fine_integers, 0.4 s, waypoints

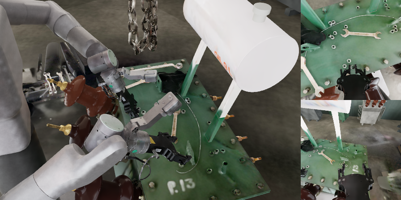R 459 -227 159, 80 10 -58, 14 -99 1, 70. L 424 94 18, 40 -14 -91, -34 -94 0, 17. Camera 211 -718 812, 24 72 -66, 95 -32 0
45938,-22733,15862,-27444,-1969,-14066,7000,42379,9417,1754,29575,-5170,6504,1671

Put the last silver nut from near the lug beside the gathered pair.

45938,-22733,15862,-27444,-1969,-14066,7000,42335,9428,2287,29571,-5166,6505,2593
